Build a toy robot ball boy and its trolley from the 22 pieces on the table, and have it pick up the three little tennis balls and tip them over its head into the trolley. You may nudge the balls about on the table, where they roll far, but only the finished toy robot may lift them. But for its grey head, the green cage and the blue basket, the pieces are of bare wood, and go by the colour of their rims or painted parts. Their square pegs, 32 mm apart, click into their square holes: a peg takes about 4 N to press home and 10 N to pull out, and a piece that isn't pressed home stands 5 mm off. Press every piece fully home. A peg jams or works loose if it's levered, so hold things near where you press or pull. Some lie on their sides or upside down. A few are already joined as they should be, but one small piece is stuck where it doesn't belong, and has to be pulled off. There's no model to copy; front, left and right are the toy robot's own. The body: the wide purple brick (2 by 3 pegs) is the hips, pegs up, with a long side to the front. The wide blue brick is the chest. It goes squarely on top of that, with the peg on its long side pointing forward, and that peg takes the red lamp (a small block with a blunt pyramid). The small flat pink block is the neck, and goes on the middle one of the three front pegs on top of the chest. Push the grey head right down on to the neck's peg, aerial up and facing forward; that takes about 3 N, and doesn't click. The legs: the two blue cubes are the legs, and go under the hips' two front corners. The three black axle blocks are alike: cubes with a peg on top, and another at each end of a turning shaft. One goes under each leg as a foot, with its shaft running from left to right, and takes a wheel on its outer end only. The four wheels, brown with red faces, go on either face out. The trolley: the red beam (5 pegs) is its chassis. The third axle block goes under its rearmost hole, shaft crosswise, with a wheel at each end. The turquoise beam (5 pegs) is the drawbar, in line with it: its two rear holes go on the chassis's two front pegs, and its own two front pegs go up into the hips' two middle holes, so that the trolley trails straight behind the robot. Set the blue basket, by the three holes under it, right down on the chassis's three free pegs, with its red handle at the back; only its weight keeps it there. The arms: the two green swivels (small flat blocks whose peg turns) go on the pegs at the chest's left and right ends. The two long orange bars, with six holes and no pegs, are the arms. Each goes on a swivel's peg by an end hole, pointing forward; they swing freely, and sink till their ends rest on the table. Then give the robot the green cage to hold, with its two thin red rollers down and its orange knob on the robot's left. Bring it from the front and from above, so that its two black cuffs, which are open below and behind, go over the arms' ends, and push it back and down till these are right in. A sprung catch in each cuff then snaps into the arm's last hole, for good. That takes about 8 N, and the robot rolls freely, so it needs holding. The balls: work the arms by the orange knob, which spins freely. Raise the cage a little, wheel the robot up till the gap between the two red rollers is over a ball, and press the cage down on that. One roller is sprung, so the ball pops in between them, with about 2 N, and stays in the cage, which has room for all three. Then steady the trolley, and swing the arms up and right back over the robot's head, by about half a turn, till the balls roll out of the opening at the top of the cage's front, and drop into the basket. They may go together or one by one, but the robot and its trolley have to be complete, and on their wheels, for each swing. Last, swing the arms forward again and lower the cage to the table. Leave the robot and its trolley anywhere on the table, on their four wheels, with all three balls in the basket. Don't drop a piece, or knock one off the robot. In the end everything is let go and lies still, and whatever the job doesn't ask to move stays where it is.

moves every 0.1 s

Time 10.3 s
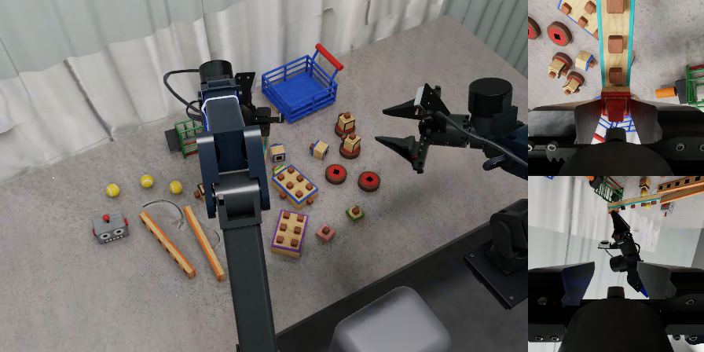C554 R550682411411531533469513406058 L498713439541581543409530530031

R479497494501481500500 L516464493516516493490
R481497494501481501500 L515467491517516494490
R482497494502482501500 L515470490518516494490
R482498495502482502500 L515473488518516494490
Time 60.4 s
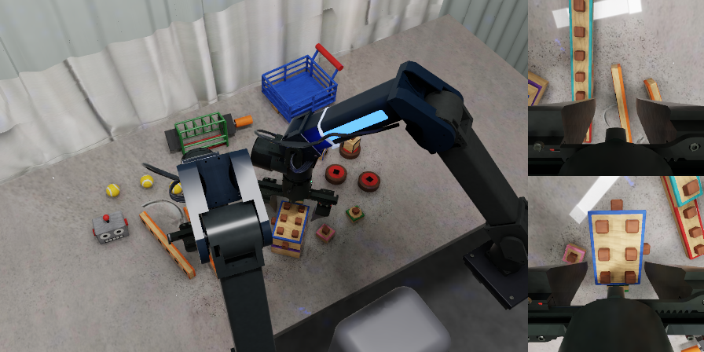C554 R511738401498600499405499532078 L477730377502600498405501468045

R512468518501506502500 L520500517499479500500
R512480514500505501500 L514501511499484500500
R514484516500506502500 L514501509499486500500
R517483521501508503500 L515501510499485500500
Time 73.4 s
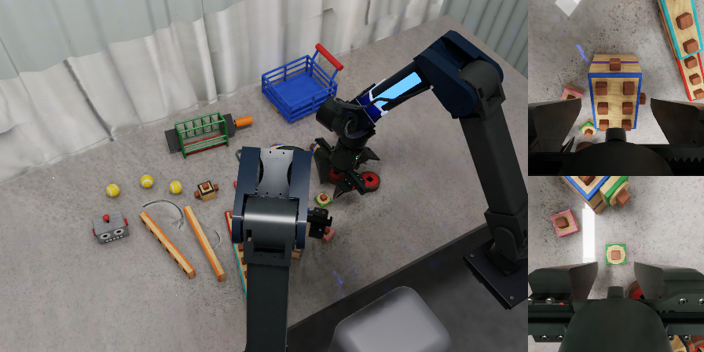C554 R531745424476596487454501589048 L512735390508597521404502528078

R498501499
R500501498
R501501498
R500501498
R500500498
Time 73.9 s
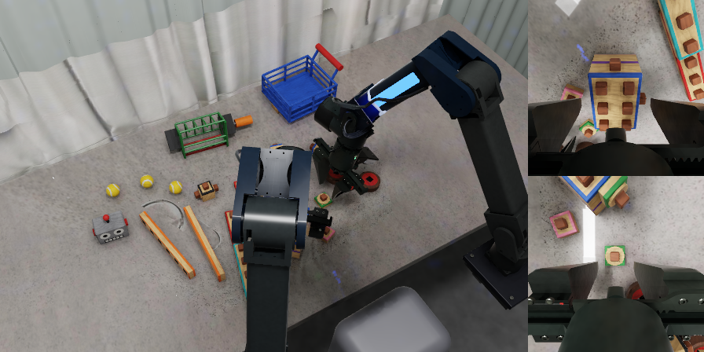C554 R530746424477596486454502589048 L512735390508597521404502528078

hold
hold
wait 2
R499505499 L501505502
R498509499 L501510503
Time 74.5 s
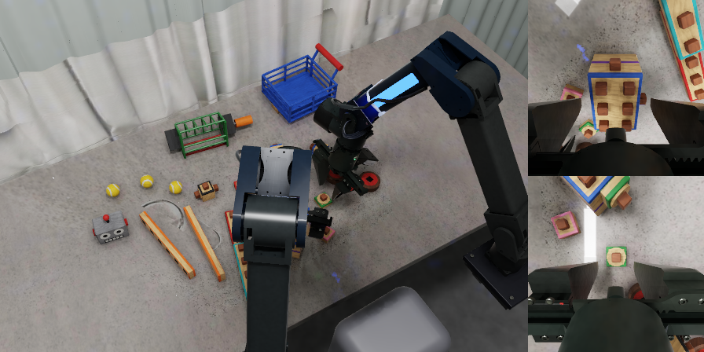C554 R530747423478596485453502588048 L512737390508597521404502528078

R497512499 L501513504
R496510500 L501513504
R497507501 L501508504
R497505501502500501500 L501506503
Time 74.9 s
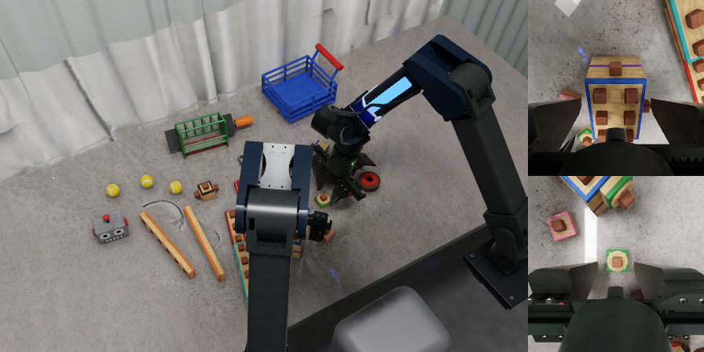C554 R529750422478596485453503588048 L513741391508598521404502528078

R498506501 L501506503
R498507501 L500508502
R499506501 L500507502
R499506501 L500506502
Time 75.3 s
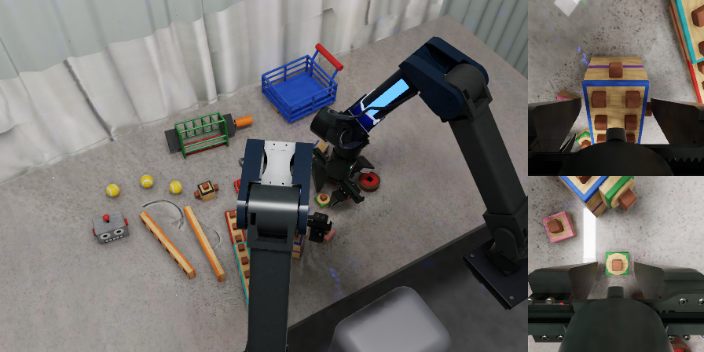C554 R529752422477596486453502588048 L513744392508597521404502528078

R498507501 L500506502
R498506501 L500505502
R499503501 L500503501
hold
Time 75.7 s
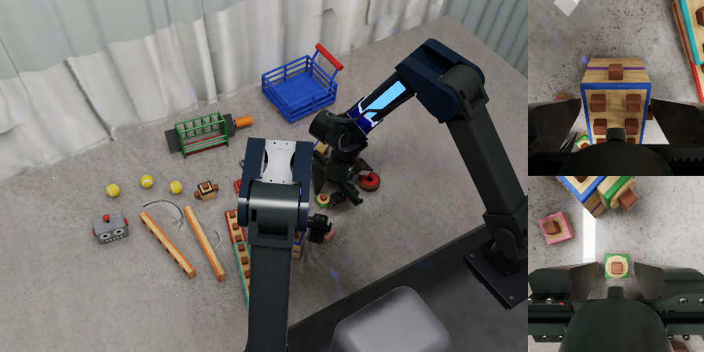C554 R528754422477596486453502588048 L513745392508598521404502528078

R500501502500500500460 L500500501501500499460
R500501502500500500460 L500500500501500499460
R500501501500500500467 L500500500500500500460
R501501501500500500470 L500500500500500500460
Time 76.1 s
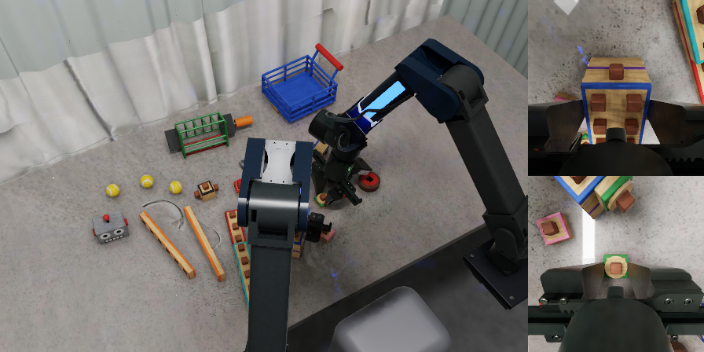C554 R528754422477596486453501588031 L513745393508597521404502528063

R501500501500500500470 L499500499500500500460
R501500500500500500470 L499500500500500500460
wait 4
L499489500499499499490
L499478501499498499490
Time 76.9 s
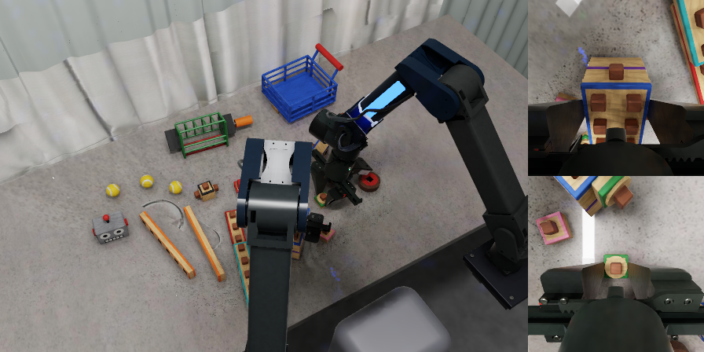C554 R528754422477596486453501588031 L513744392509598520404503528063

L500474507499495496490
L501476513500493493490
L500485515499489490490
L499491517498487488490
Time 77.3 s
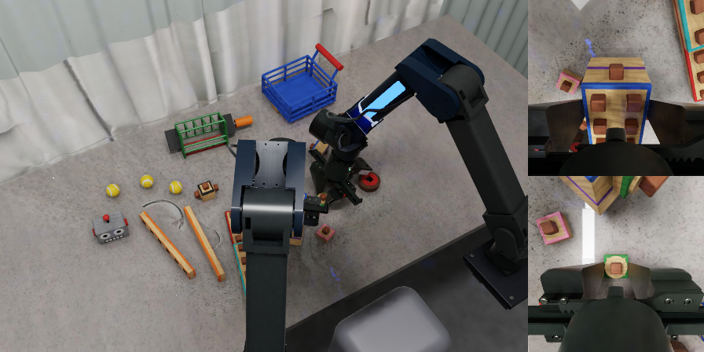C554 R528754422477596486453501588031 L512737397516597520402512519063

L499495520497486486490
L499497520497485485490
R500490501 L498496520497485485490
R500479501 L498495521497485485490
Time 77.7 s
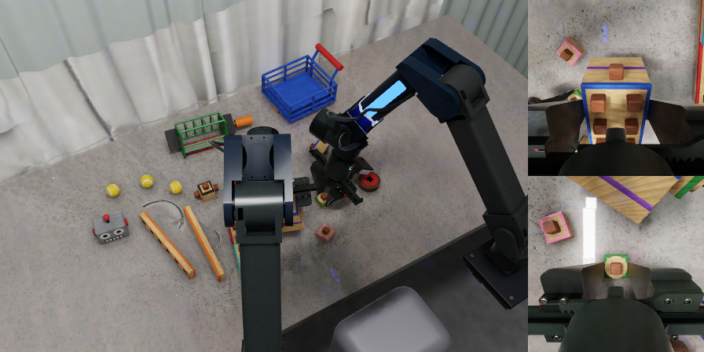C554 R529752422477596486453502588031 L511736405529594521404529499063

R497467503502501500490 L497494520497486485490
R494462505504501501490 L497494518497488486490
R495470504503500501490 L499495513497491489490
R494471505504501501490 L499495512498492490490
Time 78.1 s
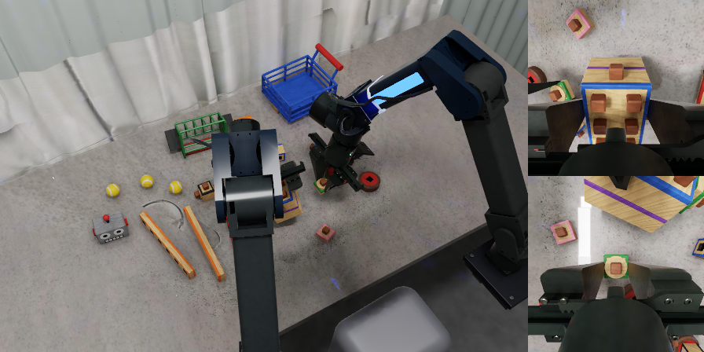C554 R527740424476597490453497588031 L509734411539589523411543484063

R494467506505501501490 L498494513498491489490
R492464508506501503490 L496494514498491489490
R490464509508502504490 L495493515497490488490
R488465509510502504490 L494492516497489486490
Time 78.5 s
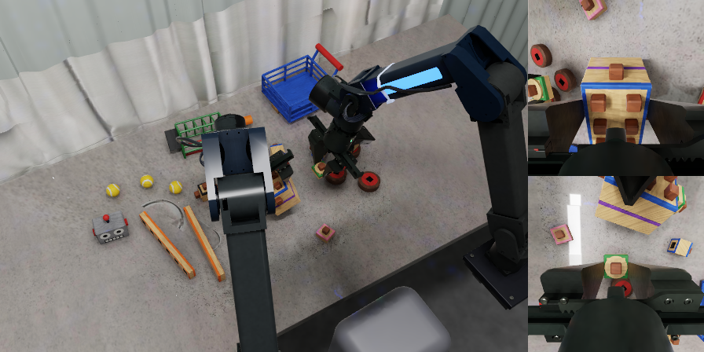C554 R525727426473596499454488588031 L506733416547585525420553472063

R489472508508502504490 L496493512498492489490
R484480509510503506490 L494492513498491488490
R480484512513504508490 L494491516497490485490
R472484514516505511490 L489489518496488483490
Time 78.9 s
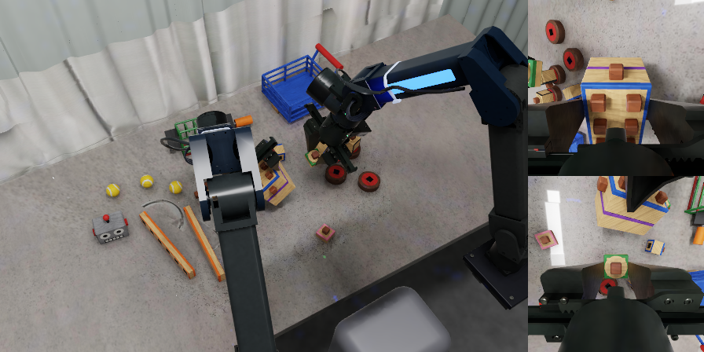C554 R520721429467594513458473587031 L501731422555578530433563460063

R467485515516505513490 L487489517496487483490
R466484514516506515490 L487488516496488482490
R468481514516507516490 L487487515496488481490
R468477510515507518490 L485486514496489481490
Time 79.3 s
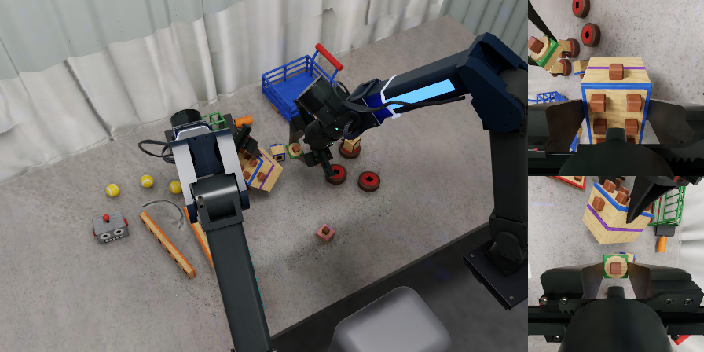C554 R509716431455583532469451582031 L493728428564567536454572447063

R468474509515507519490 L485486514496489481490
R469474505513507519490 L484486512496489480490
R470474502512507519490 L483485511496490480490
R467480494511506519490 L482484510496491480490
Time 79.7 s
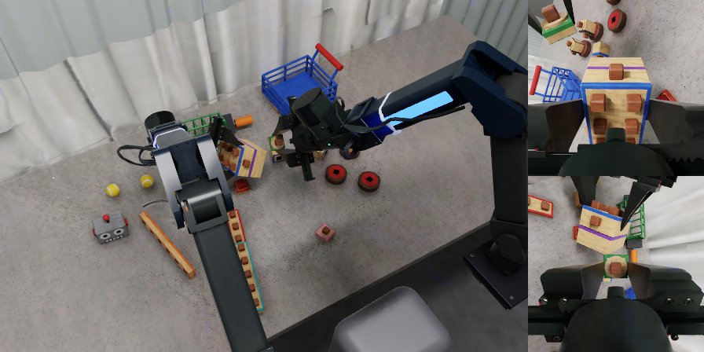C554 R500710431443566548487435575031 L484725433571555543479576438063

R464486488510506519490 L482484509497491481490
R476491492505504513490 L491487505498495487490
R480493492503503511490 L500491502499498492490
R481495492503503511490 L505492502500501495490
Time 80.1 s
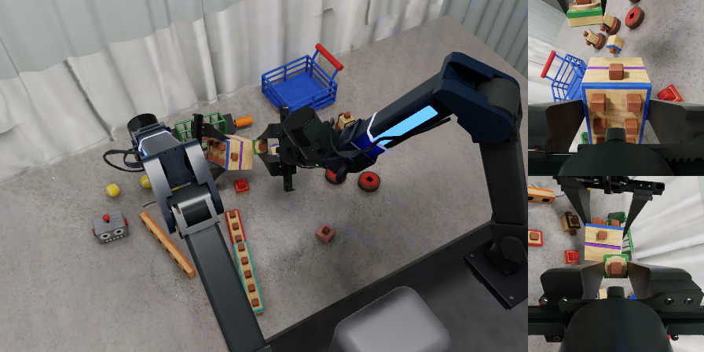C554 R492709427437554556501429570031 L479722435573549547492575435063

R481498488503503510490 L506493502501501495490
R485496490502501508490 L505493501502501496490
R486496495502501507490 L505494501502501496490
R488498500502502507490 L504493502502501497490
